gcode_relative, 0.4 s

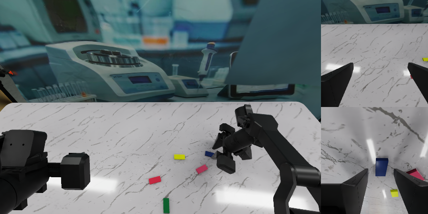R 493 -220 25, 12 40 -91, -96 30 0, 40. L 352 220 276, 75 -1 -66, -1 -100 0, 86. Camera 182 -11 619, 69 1 -72, 1 -100 -1

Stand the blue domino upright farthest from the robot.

T1 G91 G1 X0.3 Y-0.4 Z-7.1 A0.0 B0.0 C0.0 S40.8
